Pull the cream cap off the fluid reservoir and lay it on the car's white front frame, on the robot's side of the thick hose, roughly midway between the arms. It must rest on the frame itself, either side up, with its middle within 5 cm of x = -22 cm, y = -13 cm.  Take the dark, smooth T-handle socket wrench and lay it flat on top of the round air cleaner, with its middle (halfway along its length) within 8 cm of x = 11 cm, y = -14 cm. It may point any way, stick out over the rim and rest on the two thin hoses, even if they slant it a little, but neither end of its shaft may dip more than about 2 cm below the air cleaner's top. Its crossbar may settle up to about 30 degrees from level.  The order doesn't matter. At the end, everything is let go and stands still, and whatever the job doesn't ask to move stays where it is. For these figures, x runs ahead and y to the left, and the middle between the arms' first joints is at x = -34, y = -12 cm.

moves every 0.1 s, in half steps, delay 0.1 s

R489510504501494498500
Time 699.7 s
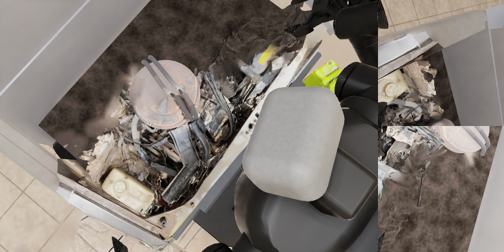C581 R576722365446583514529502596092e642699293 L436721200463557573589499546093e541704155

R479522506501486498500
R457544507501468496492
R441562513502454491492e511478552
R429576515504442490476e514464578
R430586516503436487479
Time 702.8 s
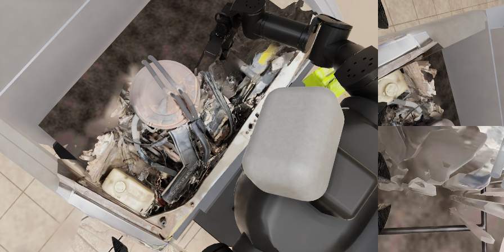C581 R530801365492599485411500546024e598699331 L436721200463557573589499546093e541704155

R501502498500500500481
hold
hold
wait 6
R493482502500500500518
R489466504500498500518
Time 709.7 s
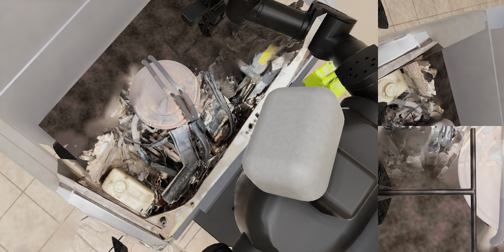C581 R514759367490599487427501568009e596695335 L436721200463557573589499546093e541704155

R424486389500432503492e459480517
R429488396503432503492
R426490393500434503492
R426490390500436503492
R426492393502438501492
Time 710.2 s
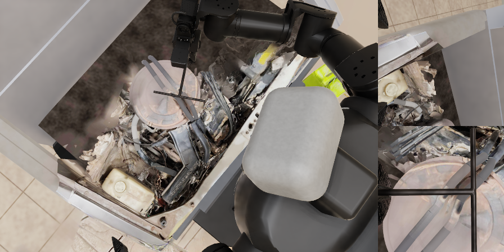C581 R497757339498598483401501514009e583692336 L436721200463557573589499546093e541704155

R427492392502438501492e407470494
R427496392500444503492e404466488
R429500399502448501492
R442516417500464500492
R453528438502476501492
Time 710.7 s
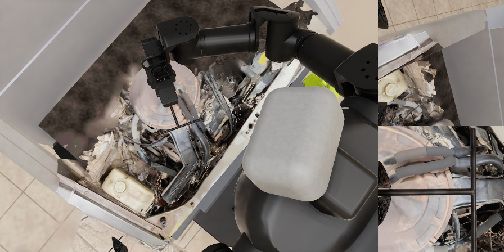C581 R481759311506598483407500464009e561688331 L436721200463557573589499546093e541704155

R475536470503488500492e461480484
R486534485e474482496
R493518505
R494502500
R493492496
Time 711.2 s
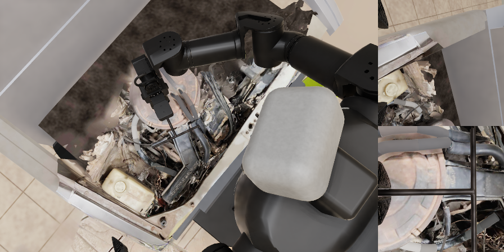C581 R477767305508599485409501458009e553685326 L436721200463557573589499546093e541704155

R493490496
R493492496
R496494499
R496496499
R497496497
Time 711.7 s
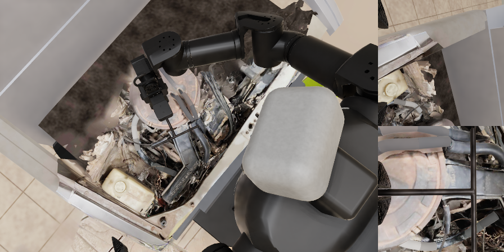C581 R476767305508599485410501457009e552685326 L436721200463557573589499546093e541704155

hold
hold
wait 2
R499510502
R496522502
R497528503
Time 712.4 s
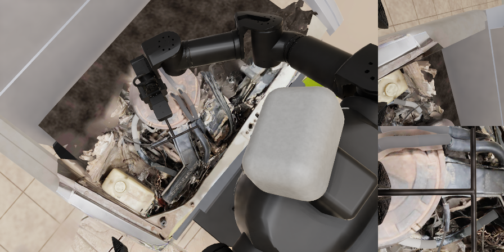C581 R475767305507599484410500457009e552685326 L436721200463557573589499546093e541704155

R499528504
R500522503
R502518504
R502512501e496492505
R503506503e498492506
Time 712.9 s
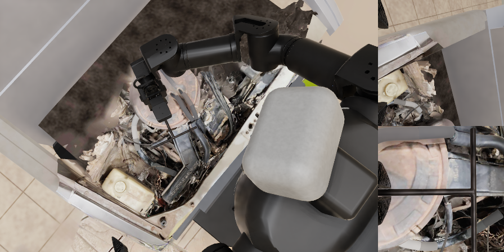C581 R474772304507598484410500457009e550685324 L436721200463557573589499546093e541704155

R503502505
R503502505
R503502503
R503502503
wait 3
R502500501500500500518
R502500501500500500518
R500500500500500500515
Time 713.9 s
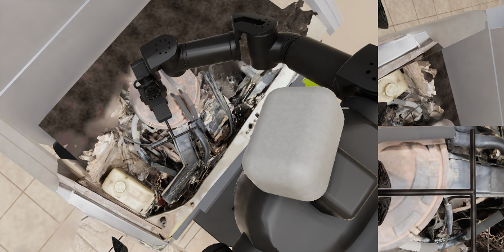C581 R475773305507599485410500457016e550684324 L436721200463557573589499546093e541704155

R500500500500500500506
hold
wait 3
R500488500
R500476500
R497448500
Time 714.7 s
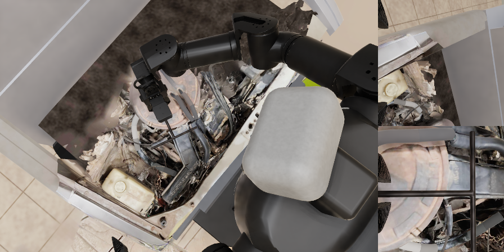C581 R475772305508599485410501457026e551684325 L436721200463557573589499546093e541704155

R497428500
R514414515
R533410529
R556428551e566468571
R569446560e576464571
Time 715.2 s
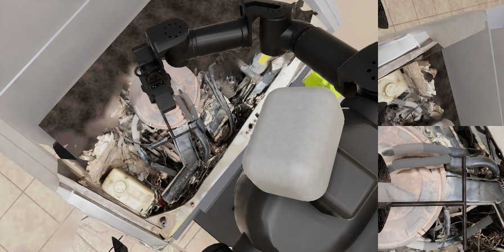C581 R481753309508598485410501457026e558681334 L436721200463557573589499546093e541704155

R571468565
R562478551
R542486531
R530492523
R515496508e514480515
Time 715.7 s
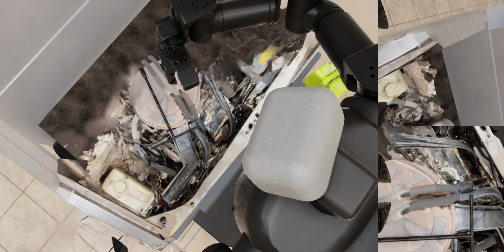C581 R495746323507599485410500457026e573675346 L436721200463557573589499546093e541704155

R504498501e504482511
hold
hold
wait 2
L502510513496504499500
L503522527490508496500
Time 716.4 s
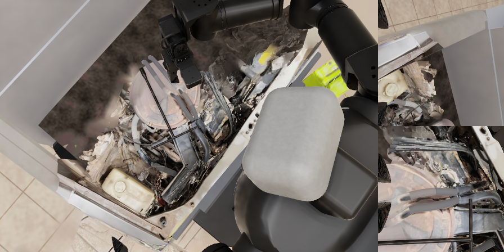C581 R496745323507599485410500457026e574673347 L436722200463558573589499546093e539703154

L508544555476518495491
L511560573466528494491e427466434
L519576596458538490479e379458432
L524590600451542486483
L521596603451544486478
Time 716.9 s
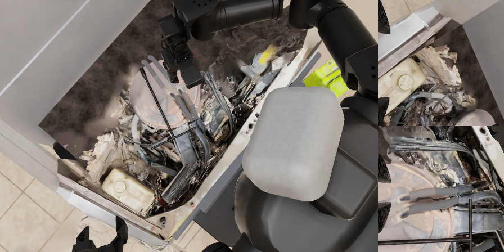C581 R496745323507599485410500457026e574673347 L437736215480578559596504527078e522697144

L518600595450544488485
L515598571464530493491
L508594549480518496500
L509576526491508495500
L502552510
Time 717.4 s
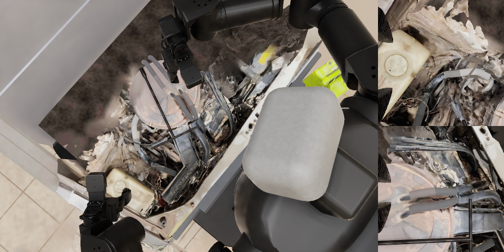C581 R496745323507599485410500457026e574673347 L440760234499594535600500501061e489693150

L500526500
L501510498
hold
hold
L500514500
L498526499
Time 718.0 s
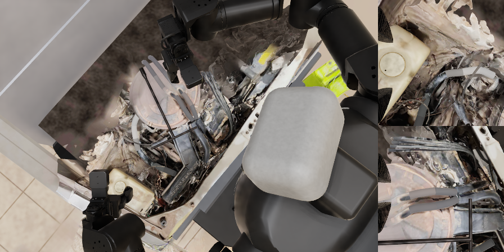C581 R496745323507599485410500457026e574673347 L440765234500594535600500500061e489695152

L503536497
L503542497
L504536498
L504526498
L501512498499498502460
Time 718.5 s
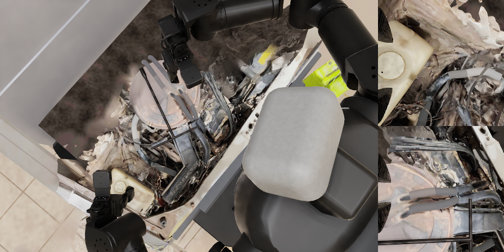C581 R496745323507599485410500457026e574673347 L440773234500594535600500500061e491697153

L501504498499498502460
L503502500500500500460
L502500501500502500461
L502500501500502500461
L502500501500500500461
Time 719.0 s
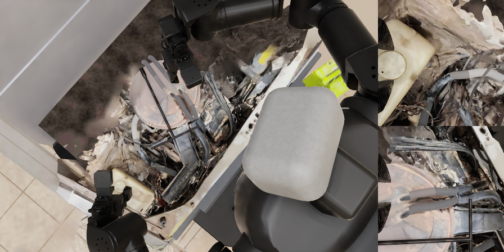C581 R496745323507599485410500457026e574673347 L440774234499594534600501501040e492697153

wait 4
L500492500
L500482500
L502466501501502498490
L503454503
L527446508499514502490
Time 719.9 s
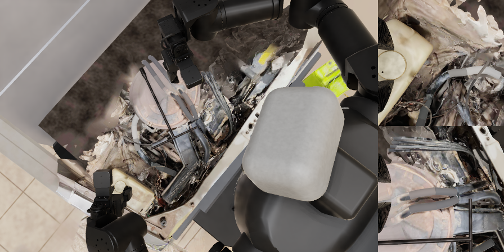C581 R496745323507599485410500457026e574673347 L441770234500594534600500500040e491696152

L558440516500524503490
L595466525500538500490
L617494527500548500490
L628512527498552499490
L628520527498550499490
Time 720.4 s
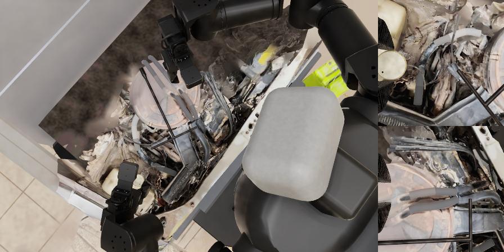C581 R496745323507599485410500457026e574673347 L461762240509594533596501471040e488691148

L627522528498550499490
L627522528498552499490
L627522528498552499490
L627522528498552499490
L630522531500552497490
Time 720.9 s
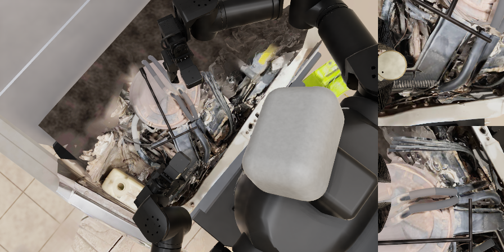C581 R496745323507599485410500457026e574673347 L493767248523594525573501431040e485692153

L628522530500552497490
L625526530500550500490
L624530531500548500490
L620548527498532499490
L608564525498516499490
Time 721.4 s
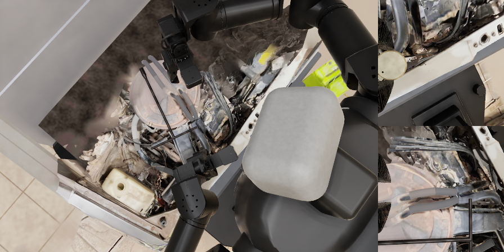C581 R496745323507599485410500457026e574673347 L525774256531594513537501407040e487702167

L576578513498508499490
L544586504
L514570496
L508550494
L501524498
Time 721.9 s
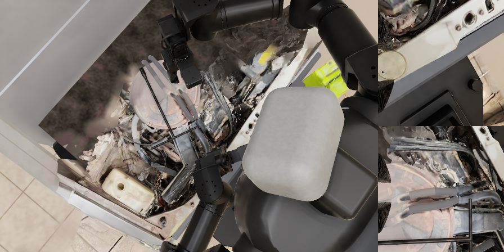C581 R496745323507599485410500457026e574673347 L539791259532594511531501405040e496709174

L497508497
hold
hold
hold
hold
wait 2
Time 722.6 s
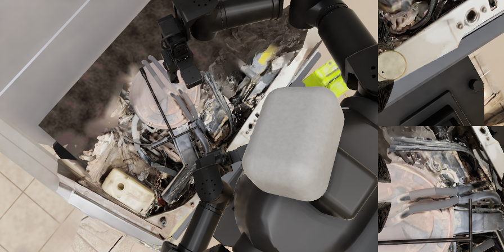C581 R496745323507599485410500457026e574673347 L539793259532594511531500405040e496710174

hold
L500512500
L500522500
L500524500
L500522500
L500518500
L500514500
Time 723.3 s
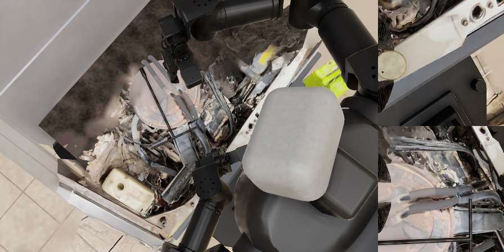C581 R496745323507599485410500457026e574673347 L538798259532594511531500405040e497710175

L500508503
hold
hold
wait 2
L500502500500498500519
L500502500500498500519
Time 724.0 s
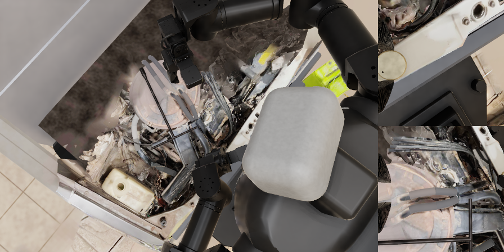C581 R496745323507599485410500457026e574673347 L538799259532594511532500405041e497710175

L500500500500500500516
L502498501500500500507
hold
hold
hold
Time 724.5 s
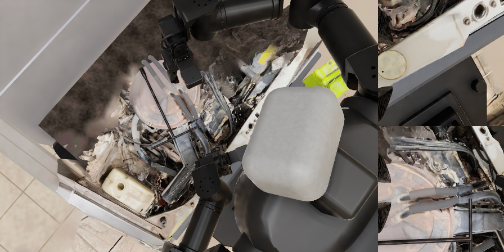C581 R496745323507599485410500457026e574673347 L538799259532594511532500405057e497710175

hold
L500486500
L500474500
L497452500
L494436498
L477418496
L460410491
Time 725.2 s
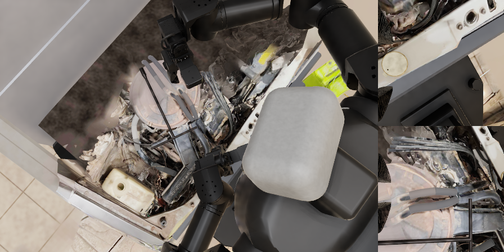C581 R496745323507599485410500457026e574673347 L538788258533594510532499405057e496709173

L444424491
L443442490
L455462490
L468474494
L486486495
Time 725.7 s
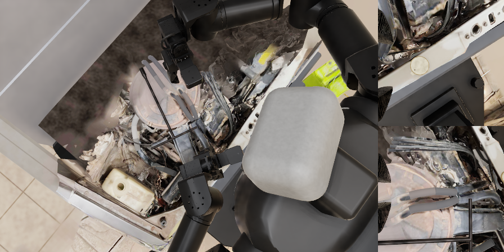C581 R496745323507599485410500457026e574673347 L527773255532594511532500405057e488704168

L493496499
hold
hold
hold
hold
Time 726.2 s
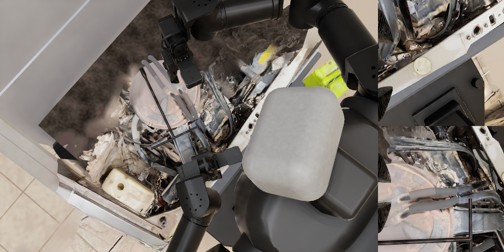C581 R496745323507599485410500457026e574673347 L526772255532594511532500405057e487703167

hold
hold
hold
hold
hold
